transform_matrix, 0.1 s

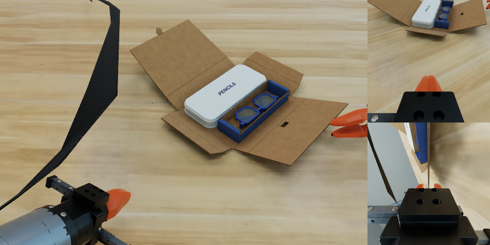R 368 -247 65, -1 94 -33, -29 -32 -90, 17. L 186 121 106, 73 -39 -56, -47 -88 0, 0. Camera -62 19 521, 69 4 -72, 4 -100 -1
right matrix: 0.958 -0.285 -0.009 0.368 -0.085 -0.318 0.944 -0.247 -0.272 -0.904 -0.329 0.065; gripper: 0.017
left matrix: 0.494 -0.473 0.730 0.186 -0.268 -0.881 -0.390 0.121 0.827 -0.003 -0.562 0.106; gripper: 0.000

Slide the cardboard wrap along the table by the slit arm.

right matrix: 0.959 -0.284 -0.005 0.369 -0.088 -0.315 0.945 -0.235 -0.270 -0.906 -0.327 0.061; gripper: 0.019
